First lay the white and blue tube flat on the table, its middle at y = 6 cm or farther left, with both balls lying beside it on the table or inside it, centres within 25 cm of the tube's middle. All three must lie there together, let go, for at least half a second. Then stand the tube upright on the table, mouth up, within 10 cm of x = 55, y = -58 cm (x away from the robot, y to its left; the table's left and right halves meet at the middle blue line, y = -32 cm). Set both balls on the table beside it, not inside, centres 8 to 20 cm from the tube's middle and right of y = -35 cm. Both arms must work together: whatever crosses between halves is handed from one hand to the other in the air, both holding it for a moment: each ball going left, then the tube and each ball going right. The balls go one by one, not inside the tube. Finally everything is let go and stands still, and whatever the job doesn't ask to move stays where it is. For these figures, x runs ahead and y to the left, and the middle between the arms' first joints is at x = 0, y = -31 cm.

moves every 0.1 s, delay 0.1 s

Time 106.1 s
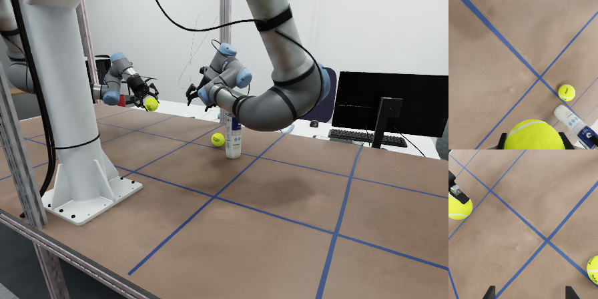C523 R465580564453584526587540528087 L411584588561571466579448533068

R467446478512501521500 L550447441486500476490
R475457483509500517500 L539458454489500481490
R474456482509500517500 L540456452489501480490
R472455481510500518500 L541455450488501479490
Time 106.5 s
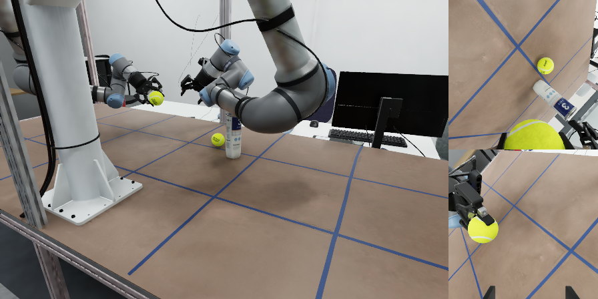C523 R457568559440573534580551532087 L422573575573555460568438539068

R469451479511500520500 L546450445488501477490
R466447478512500521500 L549446441486500475490
R473458482509500517500 L539458454489500481490
R477464484508500514500 L533463460491500483490
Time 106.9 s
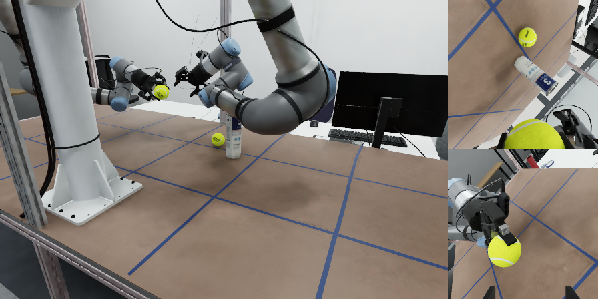C523 R450556555430559539571560537087 L433562563581537455557431545068

R481469487506500512500 L528468466492500486490
R487478491505500509500 L520477476494500490490
R492486494503500506500 L514484484496500493490
R496492496502500503500 L508490491498500496490
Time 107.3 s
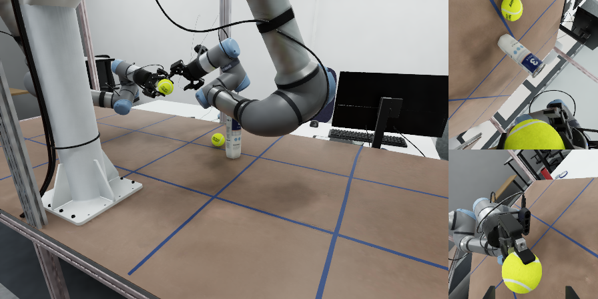C523 R444549552424549542564565541087 L440555554585524453548428550068

R499497498 L504495496
L503497498
L502498499
L501498500
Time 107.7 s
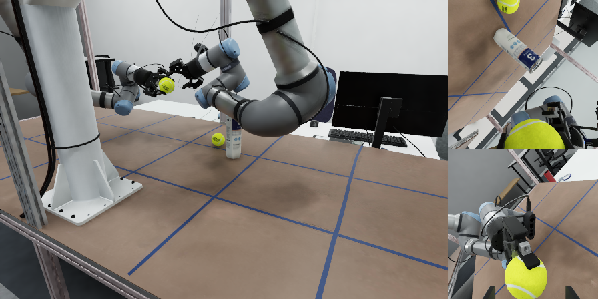C523 R444547551423547543563565542087 L441553553585521452546427551068

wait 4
R495501502 L504498498
R491502503 L507495496
R486503505 L511493494
R483504506 L513492493
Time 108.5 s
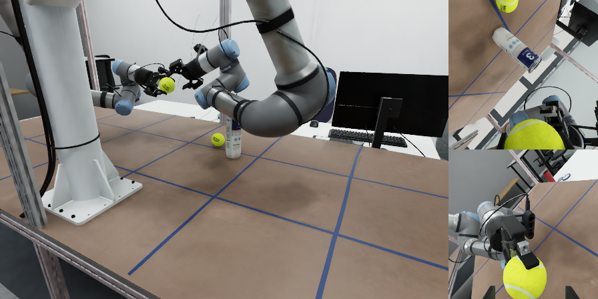C523 R443548551423547543563565541087 L442553552585521452546427551068

R486504505 L511494494
R487505506 L511494493
R488505506 L510494493
R490504505 L509495494
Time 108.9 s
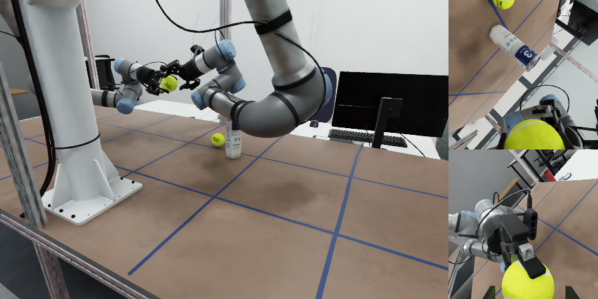C523 R440549552423547543563565542087 L445551551585521452546427551068

R491504504 L507496495
R494502503500500500489 L505497496
R496501502500500500489 L503498497
R497500502500500500481 L502499498
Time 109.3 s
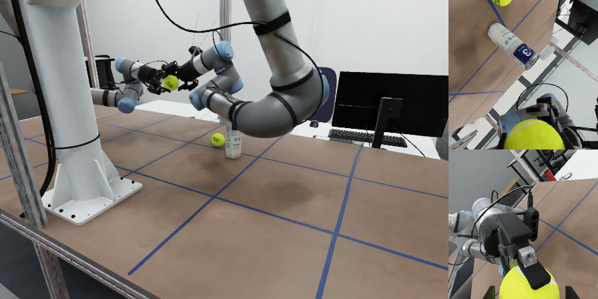C523 R438550553423547543563565542087 L446550550585521452546427551068

R498500502500500501481
R499500501500500501480
R499499501500500501483
R499499500500500500460
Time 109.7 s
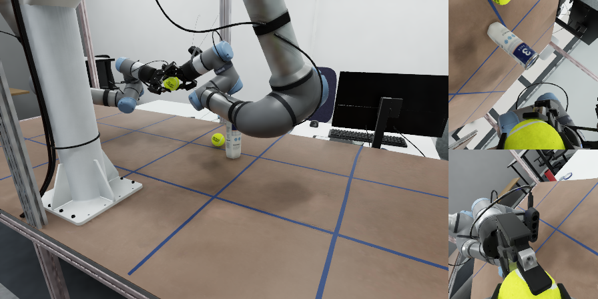C523 R438550553423547543563565542070 L447549549585521452546427551068

R500500500499500500460
R500500500499500500460
R500500500500500500460 L499499500
R500499500 L499499500500500500520
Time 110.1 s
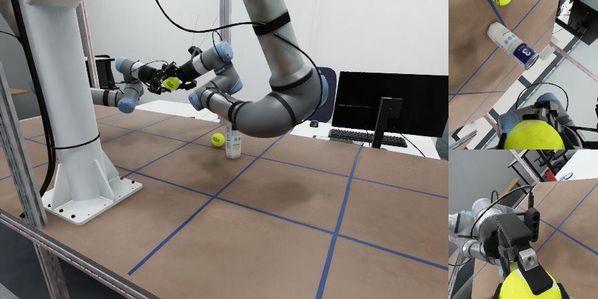C523 R437550553423547543563566542068 L447550549585521452546427551068

L499499500500500500520
L499499500500500500520
L499499500500500500520
R505495498 L494495503500500500520
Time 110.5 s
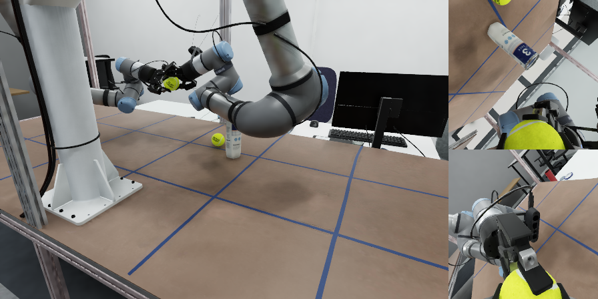C523 R437550553423547543563566542068 L447549549585521452546427551074

R510492495 L489493506500500500507
R517486491 L482488510
R524482488 L476484515
R521485489 L480487513
